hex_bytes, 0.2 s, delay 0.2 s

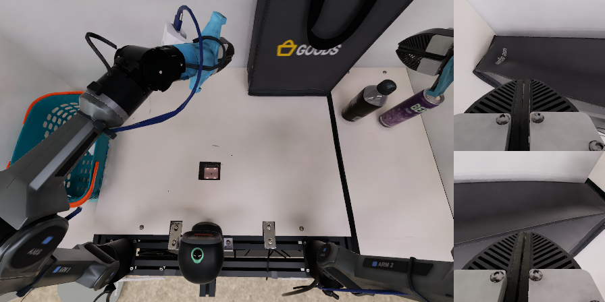R 399 326 337, -37 48 79, 28 87 -40, 0. L -1 364 353, 51 55 66, 42 -83 37, 0. Camera 583, -1 96 28, 100 1 0

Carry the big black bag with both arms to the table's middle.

85B82480C822807846FFF7F081885E7DC7EA7BCFFF
